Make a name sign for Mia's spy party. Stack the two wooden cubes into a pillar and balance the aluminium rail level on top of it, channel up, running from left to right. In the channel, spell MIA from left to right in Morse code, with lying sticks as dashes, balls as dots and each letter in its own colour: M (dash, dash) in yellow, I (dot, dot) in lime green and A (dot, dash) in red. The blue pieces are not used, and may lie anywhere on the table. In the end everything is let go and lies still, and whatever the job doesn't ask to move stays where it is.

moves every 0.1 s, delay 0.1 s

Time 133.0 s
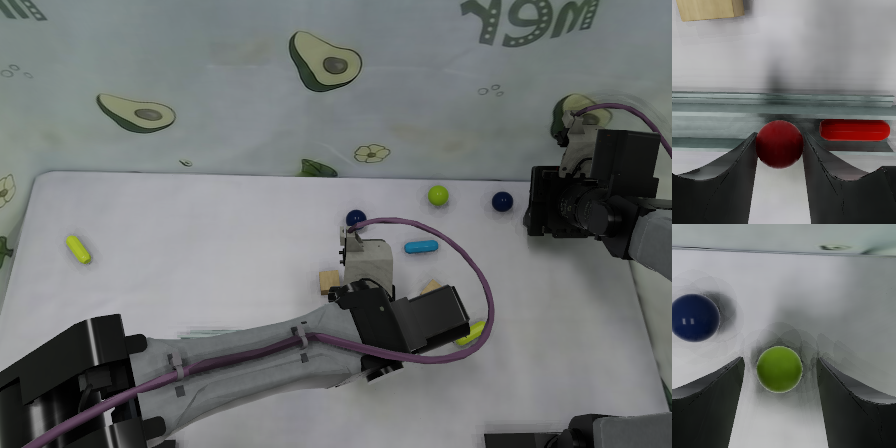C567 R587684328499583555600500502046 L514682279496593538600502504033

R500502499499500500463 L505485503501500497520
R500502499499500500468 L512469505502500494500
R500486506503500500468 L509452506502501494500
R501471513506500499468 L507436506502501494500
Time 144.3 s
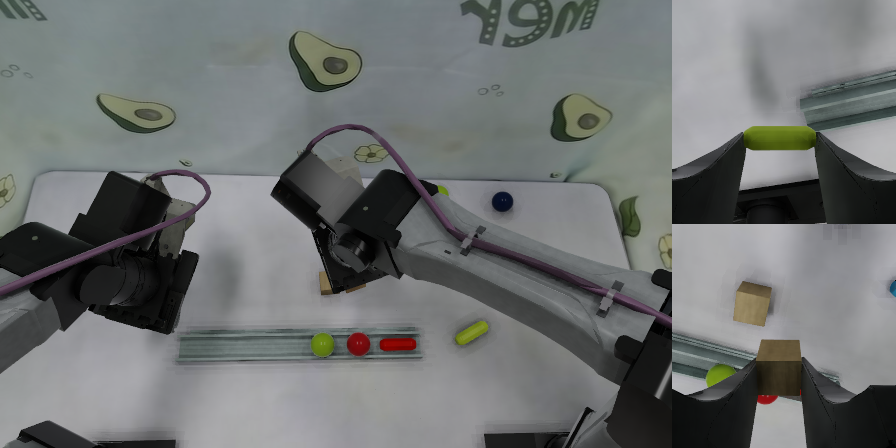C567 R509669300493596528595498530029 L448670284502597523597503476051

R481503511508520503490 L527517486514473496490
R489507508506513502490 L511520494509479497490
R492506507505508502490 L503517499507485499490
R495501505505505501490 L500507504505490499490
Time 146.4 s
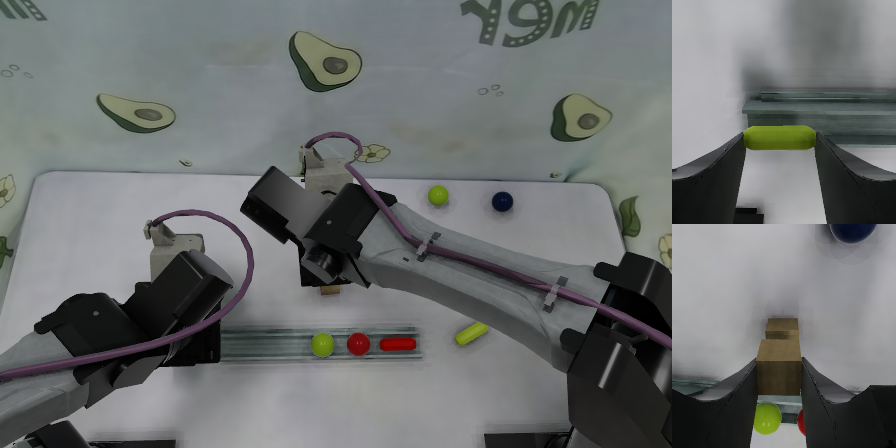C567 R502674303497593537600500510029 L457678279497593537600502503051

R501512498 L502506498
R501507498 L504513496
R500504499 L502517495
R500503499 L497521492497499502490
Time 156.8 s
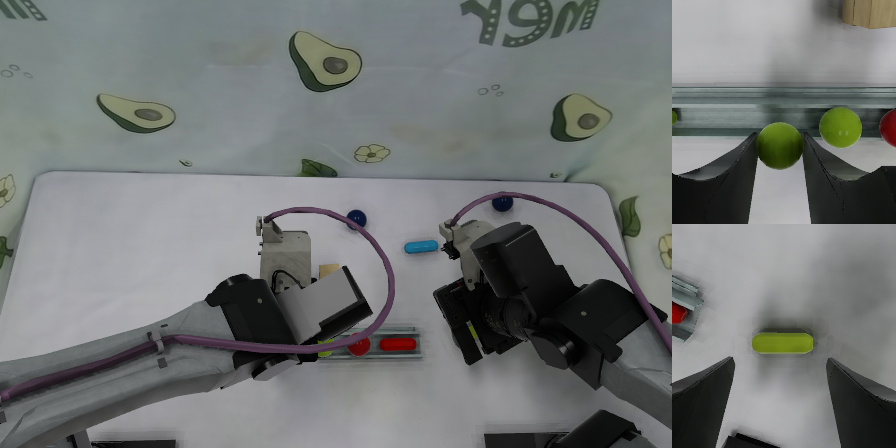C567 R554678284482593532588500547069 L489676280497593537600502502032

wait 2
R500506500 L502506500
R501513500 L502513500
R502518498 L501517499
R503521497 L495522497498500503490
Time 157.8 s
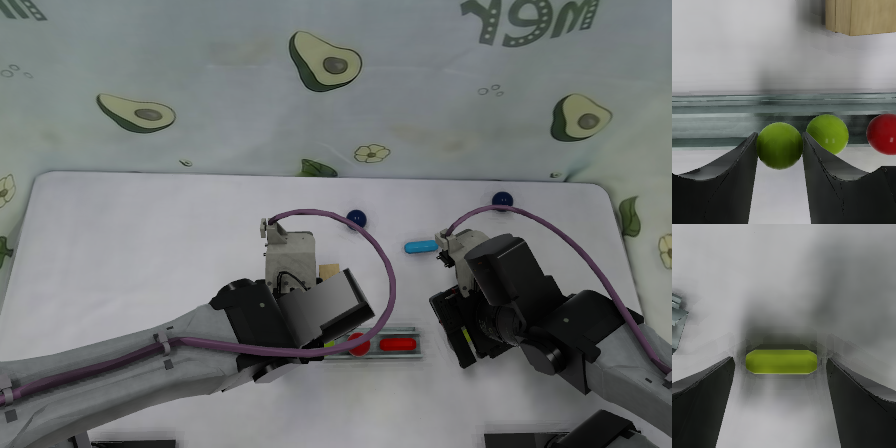C567 R554685284482593532588501547069 L492678280501592539600498502032

L492513496498500505490
L492513496498500505490
L493511497498500504515
L496506499499500502516
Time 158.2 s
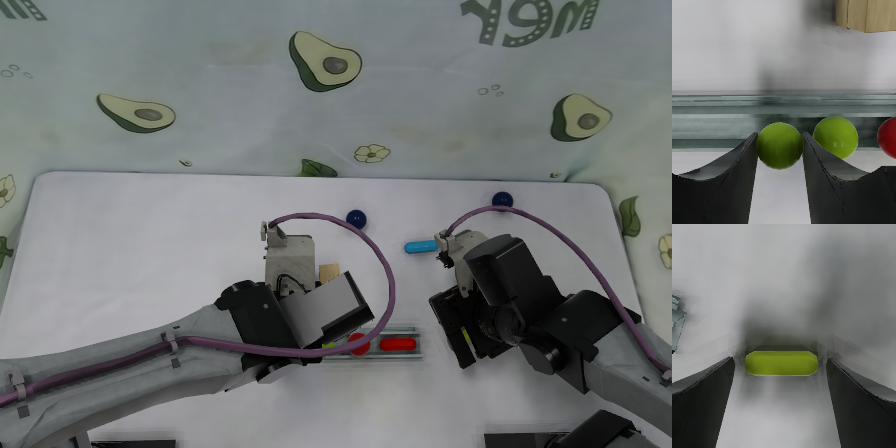C567 R554686284482593532588500547069 L490680280499593538600501502033

R501500500500499500460 L504491503501500498513
R501500500500499500460 L511478507503500495500
R501500500500499500460 L511466507503500495500
R500500500500499500460 L511454506503500494500
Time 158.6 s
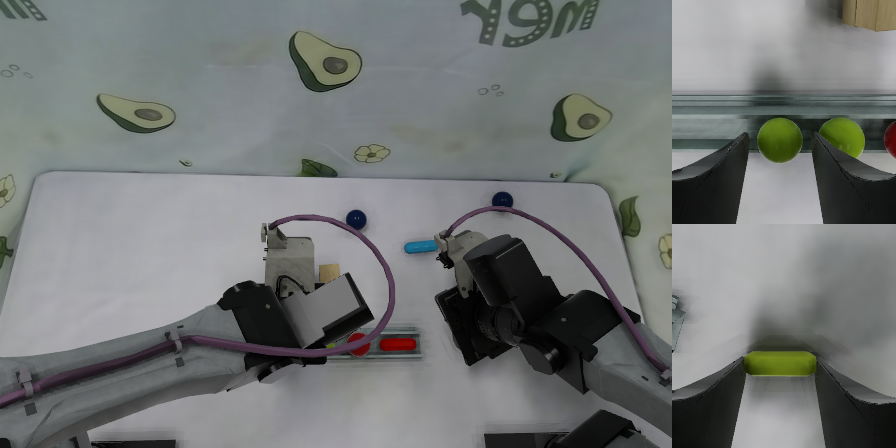C567 R554686284482593532588500547051 L490681279498593537600502502047

R496486506503499502460 L502452505502501495500
R492473511505499503460 L493454503501502497500
R486454510505499503490 L477464502498506499524
R478438511505499504490 L467471503497509499524
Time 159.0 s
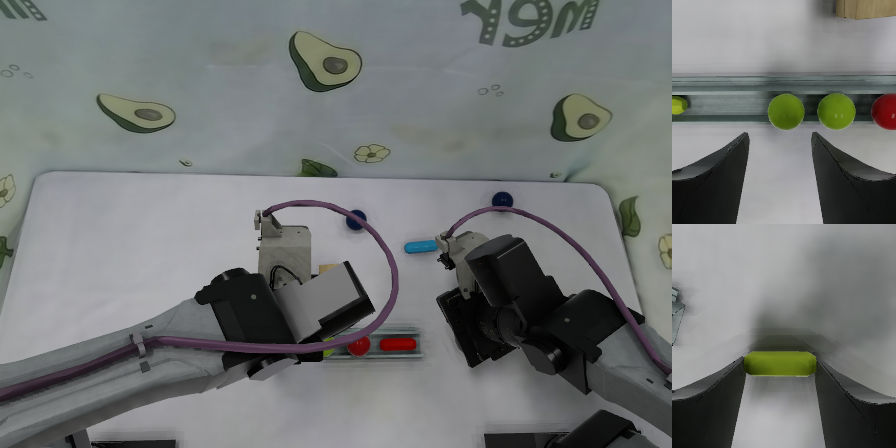C567 R554683283483594531588500548051 L488670279497593536600503500052

R459437506502499503490 L453474504496511498513
R445443501499501502490 L441479500495514499500
R431462497497507500490 L437481499496514499500
R426478495496512498490 L438481499497514498500
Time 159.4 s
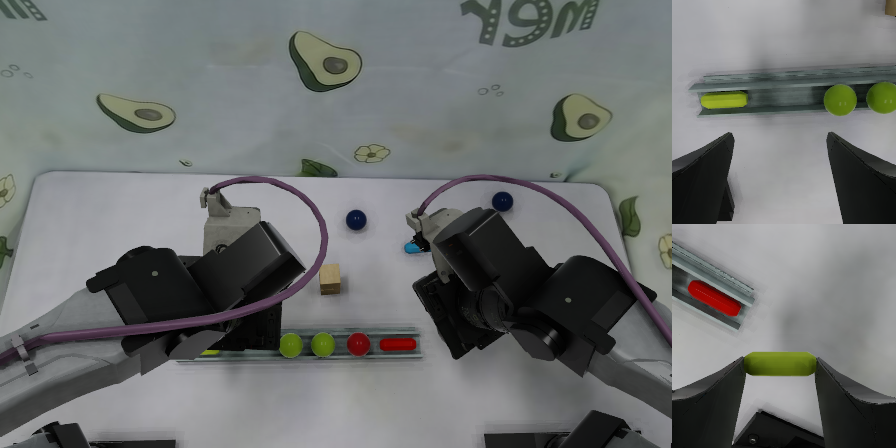C567 R541666283481594528584501554051 L472662281500594533600501496070

R422488496498518498490 L438482499499511498500
R420490498500523500490 L438483498500510498500
R418490500504526501490 L439483498502507498500
R416490500505528502490 L439483499503504498500
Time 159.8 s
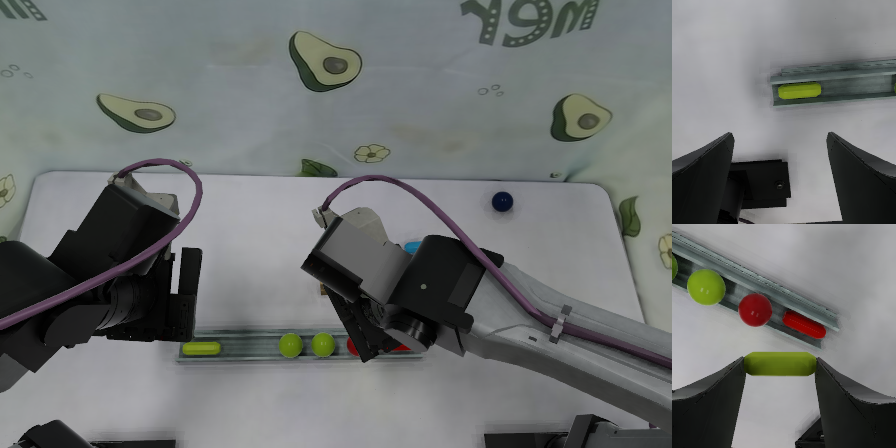C567 R516664280490597524589498546051 L450657282503595532600499495070

R416491500507530503490 L440483499505502499500
R416492501509532504490 L441484498506501500500
R425500502510530505490 L449484499506502501500
R433509503510527506490 L456484500507503502500
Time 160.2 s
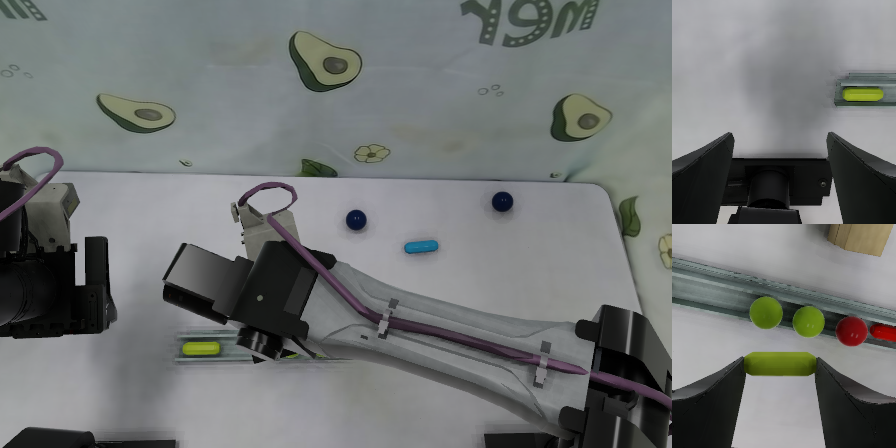C567 R489664278498596529597495524051 L428652282499593536600499505070

R456524504508521505490 L471485502507505502500
R473534504507515504490 L482484503507506502500
R487530504505510503490 L492484504507507501500
R497525502504506500490 L497485505506505501500
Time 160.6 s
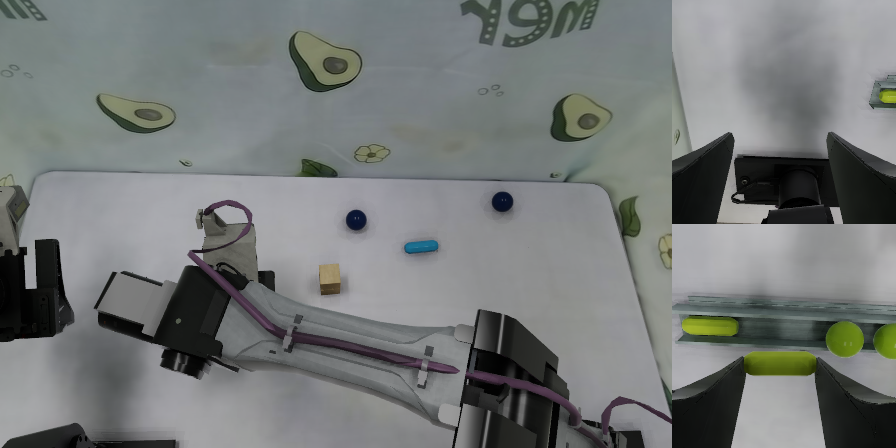C567 R474672279499594534600499506051 L417652282497593537600501507070

R501516500503504498490 L500486504505504500500
R501510500502503498490 L501487504505503500500
R500506500502502499490 L501488504505502500500
R500505500502502499490 L501488503505502500500
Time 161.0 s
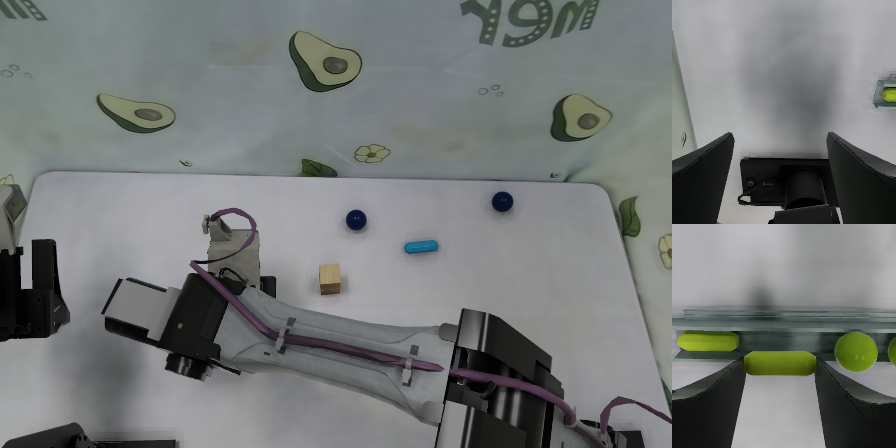C567 R473676279499594535600500503051 L417651282497592538600501504070

R501504500502501499490 L500490502504502500500
R501504500502501499490 L500494501
R501504499 L500498501
R500502499
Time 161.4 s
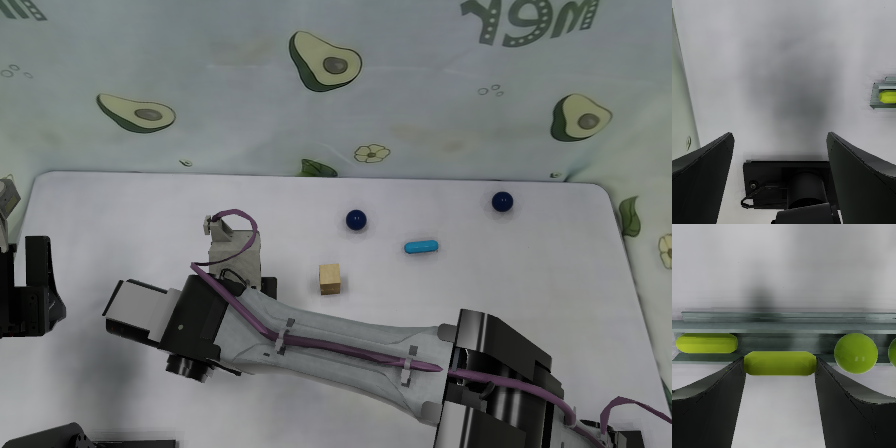C567 R474677279500593536600500502051 L417648283498591542600501502070

hold
hold
hold
hold
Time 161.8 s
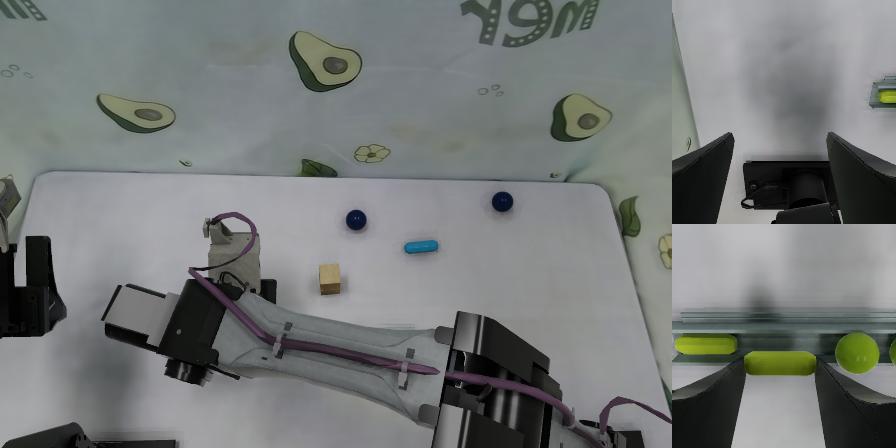C567 R474677279500593537600499501051 L417648283498591542600501502070

hold
R500509499
R499518498500501500490
R501521497
R501520497
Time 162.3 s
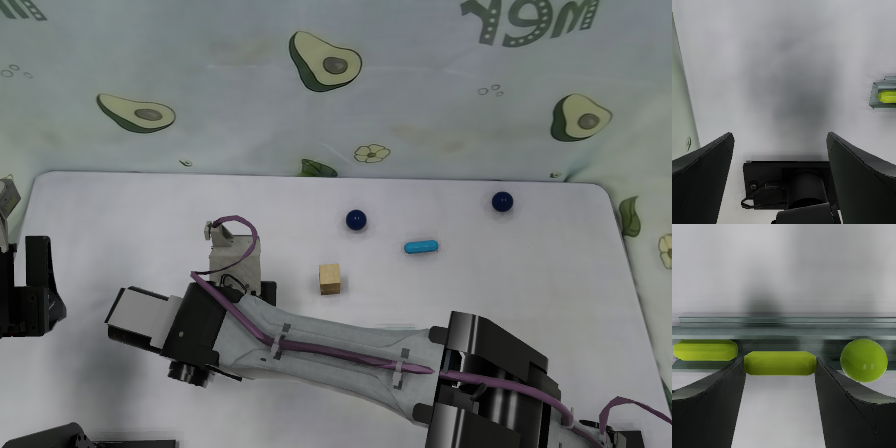C567 R473681279500593537600500501051 L417648283498591542600501502070

R501511499
R500504500
hold
hold
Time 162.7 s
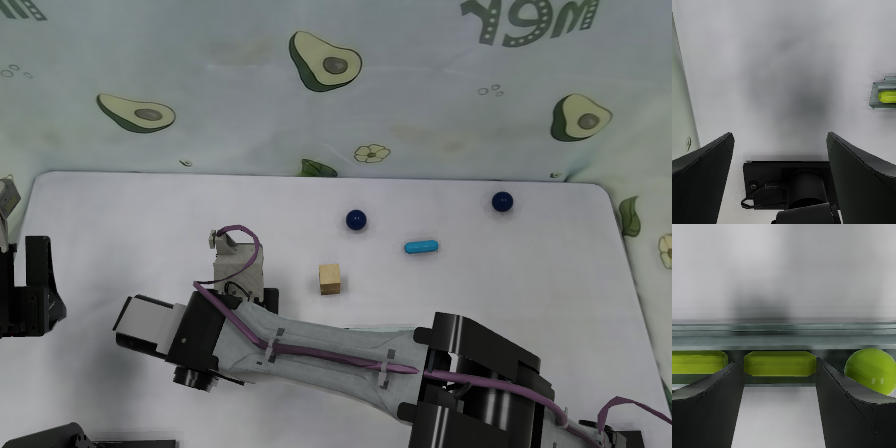C567 R474685278501593537600499501051 L417648283498591542600501502070

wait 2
R499499500500500500515
R500499500500500500515
R494483502501500503513
R488466503502500506500
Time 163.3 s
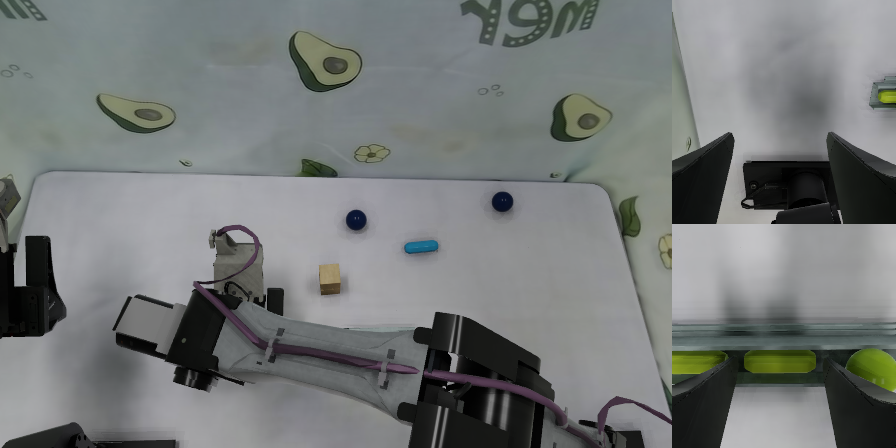C567 R474685278501593537600499501064 L417648283498591542600501502070

R490452503501496504500
R492442503500491503500
R502454501496478497500
R510469500492467491500
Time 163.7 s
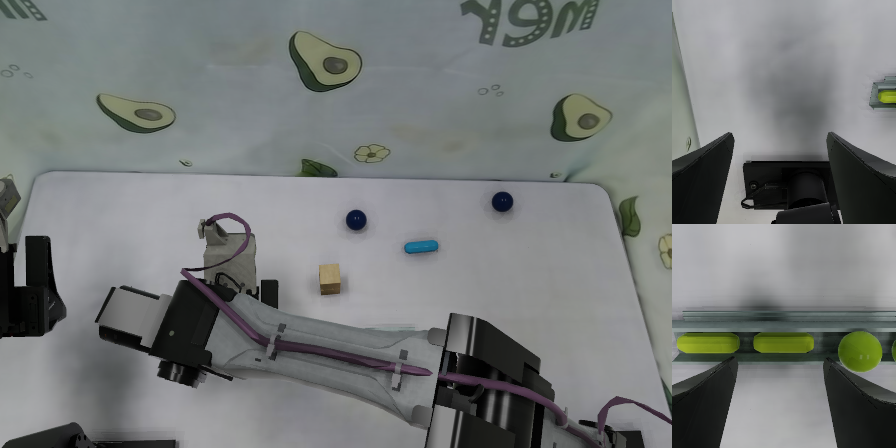C567 R473676279501593537600497504065 L417648283498591542600501502070

R519482498488456486495
R520490499486449485495
R521492499484444487500
R520491499483442488500
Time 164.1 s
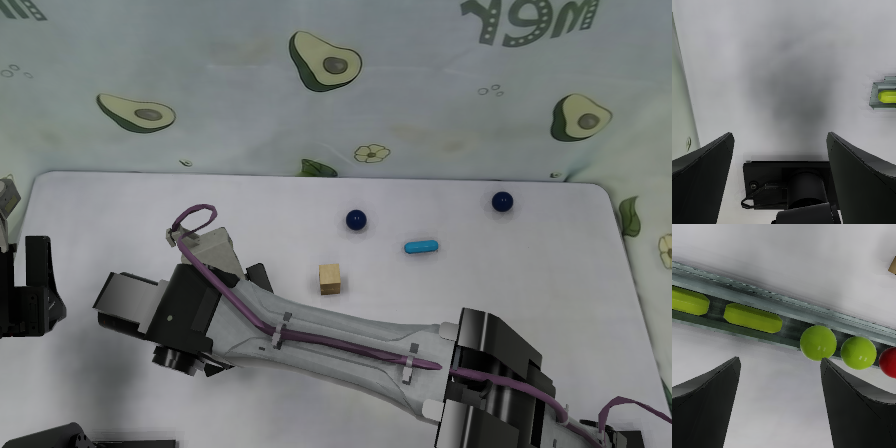C567 R479672277504596528589484543060 L417648283498591542600501502070

R521490498483440490500
R521489498483439493500
R521488497483440495500
R521484497483441498500
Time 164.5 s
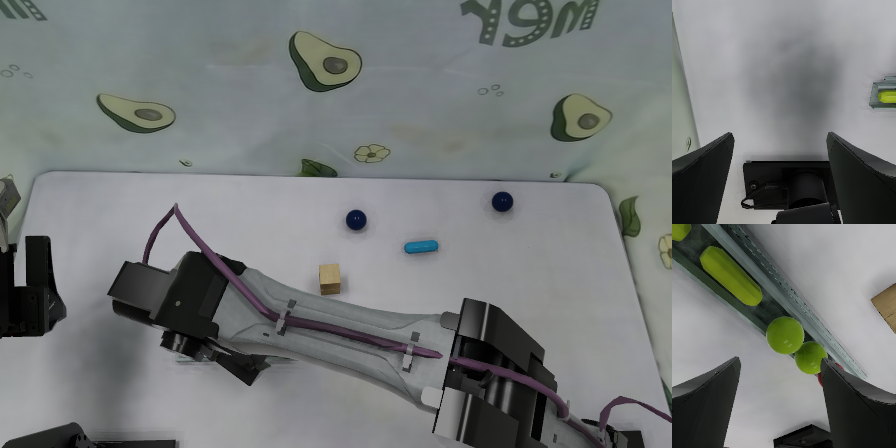C567 R486674277506599514550485585060 L417648283498591542600501502070

R515485498485452502500
R510491499488461505500
R505499499491475505500
R501504499493484505500
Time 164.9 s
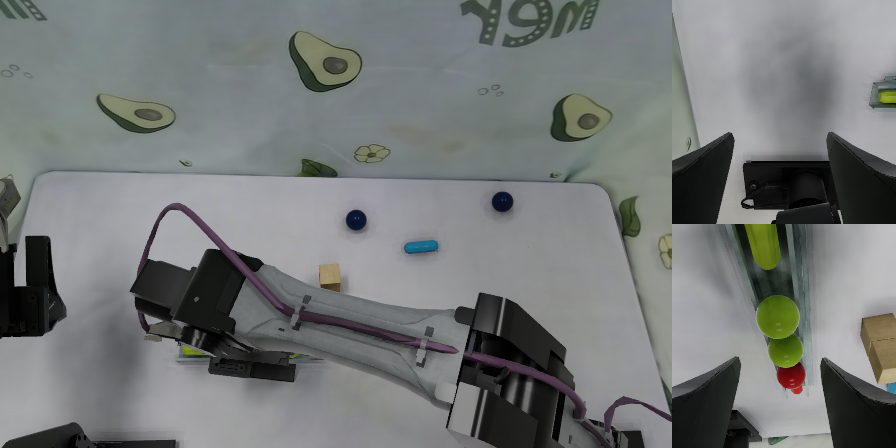C567 R492675277507600504508495600060 L417648283498591542600501502070

R499499499495492505500
R499493499496495505500
R499490499497497505500
R498489499497498505500
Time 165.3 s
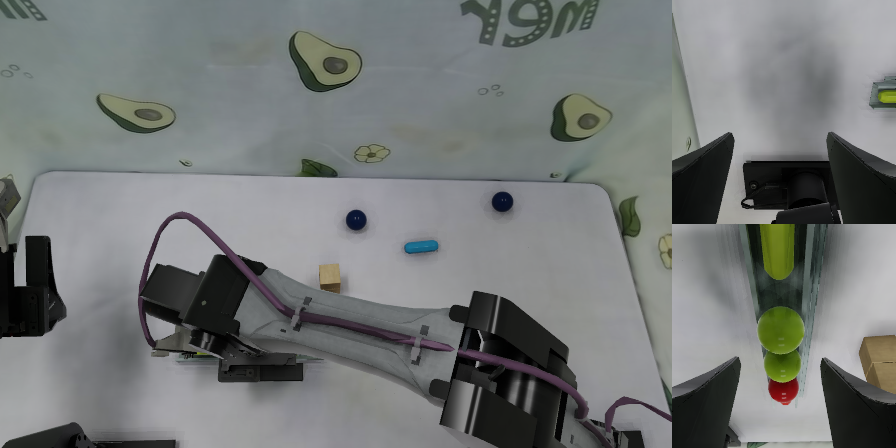C567 R493678277507600502499498600060 L417648283498591542600501502070

R498487499497499505500
R497487499497499505500
R498488499498499504500
R498491499498499503500
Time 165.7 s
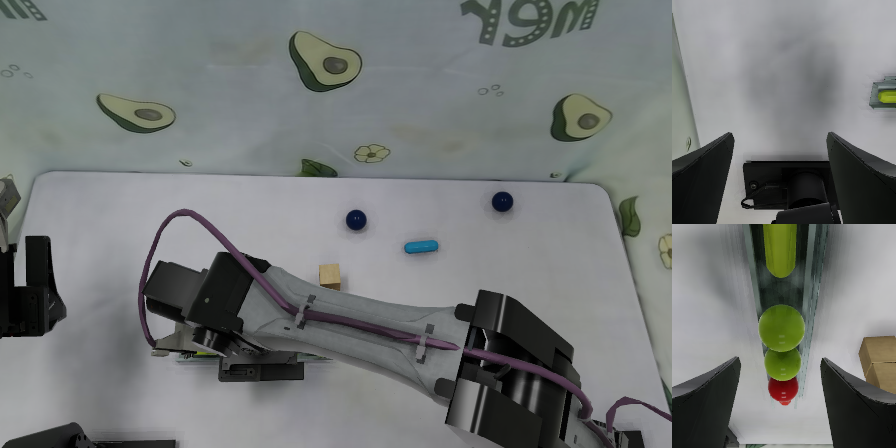C567 R493677277504600501498499600060 L417648283498591542600501502070

R499495499
hold
hold
hold
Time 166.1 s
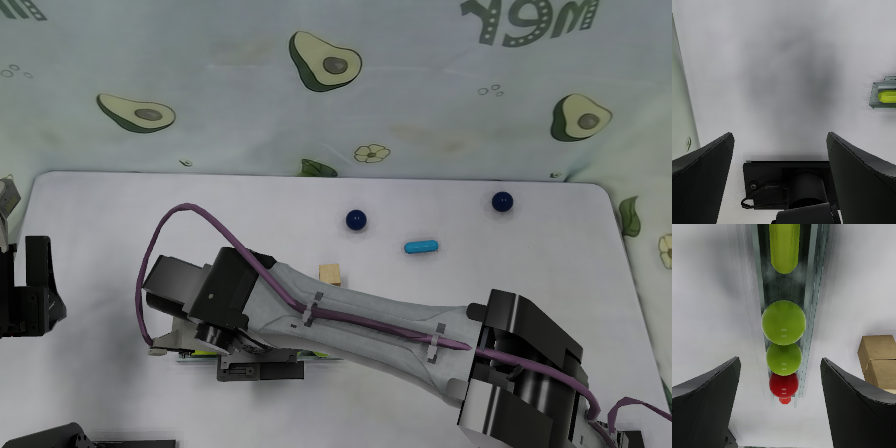C567 R492675277502600499497501600060 L417648283498591542600501502070

hold
hold
hold
R499499501
R499499501
R499499501
R499499501
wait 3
R502509501
R504517501
R507525500
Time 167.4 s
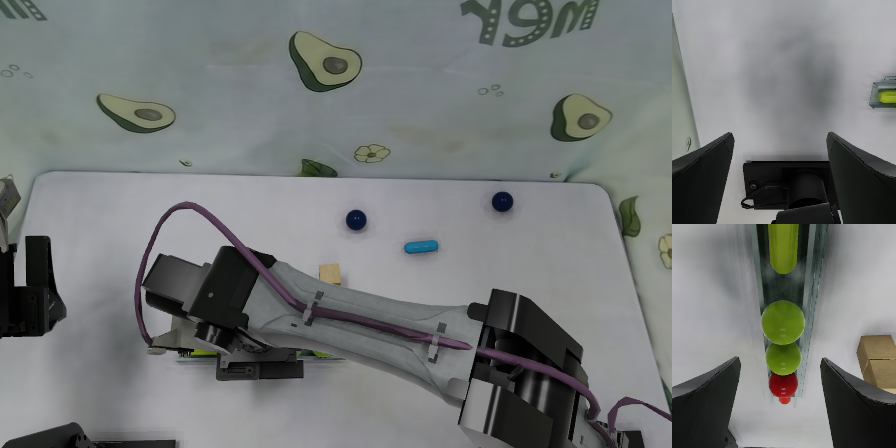C567 R492676277501600500498500600060 L417648283498591542600501502070

R511531498
R510526498
R509521498499500497500
R508516498499500497500
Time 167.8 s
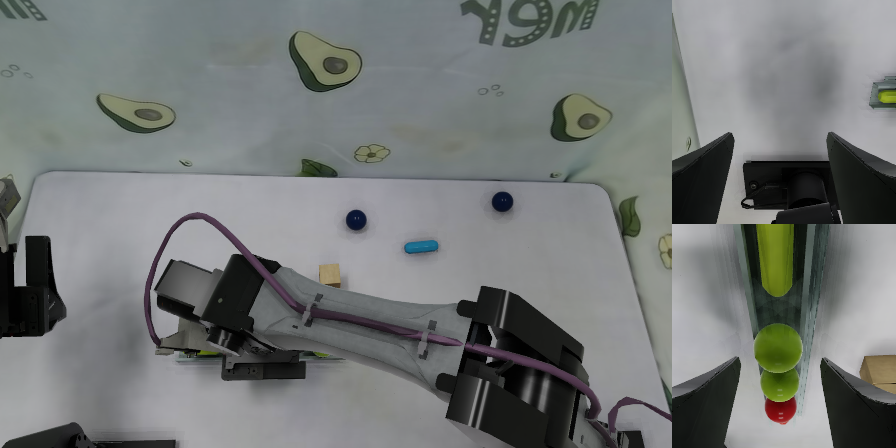C567 R492682278500600500498500600060 L417648283498591542600501502070

R508514498499500497500
R508513497499499497500
R508512497499499497500
R508511497499499497500
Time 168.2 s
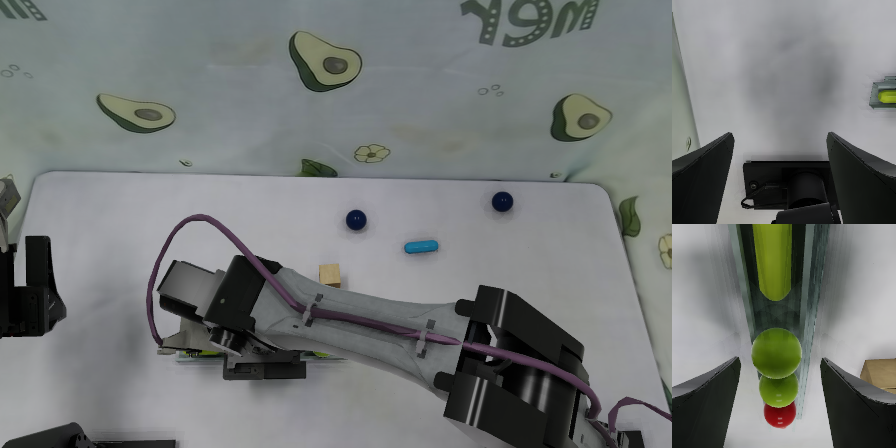C567 R492683278499600500498500600060 L417648283498591542600501502070

R507511497499499497500
R506508498499500497460
R503506499500500498460
R502505499500500498460
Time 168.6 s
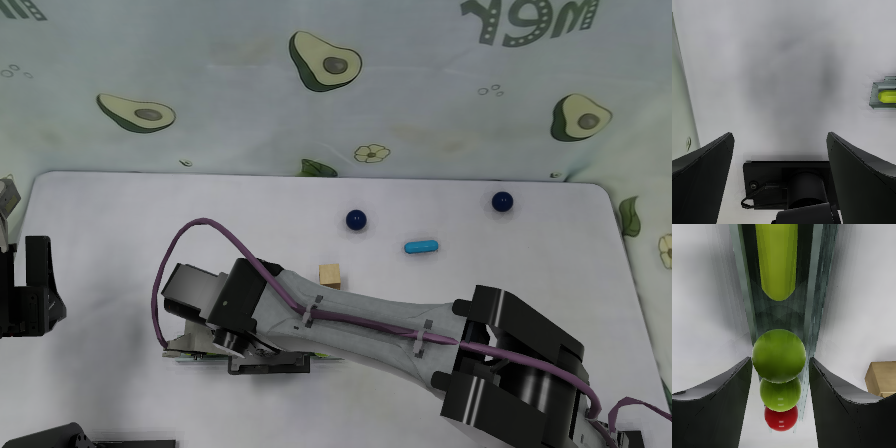C567 R493684277501600500498500600039 L417648283498591542600501502070

R502505499500500498465
R503505499500500498465
R503505499500500498465
R496494502501500501490
R490483504502500504490
R491474504502500505490
R490466505502500505490
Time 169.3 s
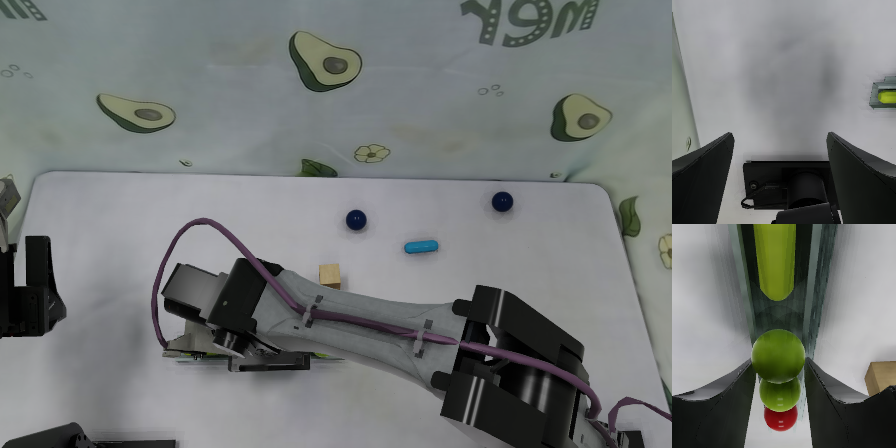C567 R494684277501600500498500600036 L417648283498591542600501502070

R495456512501500504490
R497450518501500504490
R502450530502500504490
R506452539502500504490
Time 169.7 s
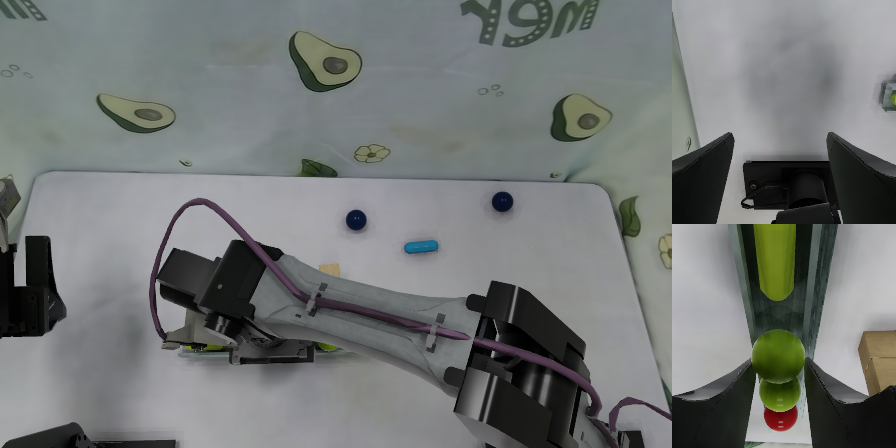C567 R496676280506600498498502600036 L417648283498591542600501502070

R507457545502499505490
R506462549503498506490
R504476542502497505490
R503487533502496503490
